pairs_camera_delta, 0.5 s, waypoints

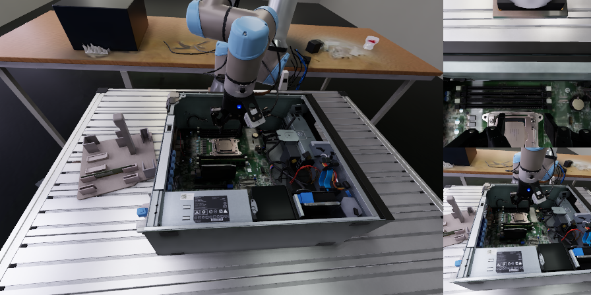R 31 -58 624, -7 54 84, 100 0 9, 57. Camera 506, 7 -66 -75

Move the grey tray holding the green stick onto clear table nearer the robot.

position x=-95 y=-54 z=-121 rotation rx=-5.2 ry=+18.5 rz=+24.7 grip=+1
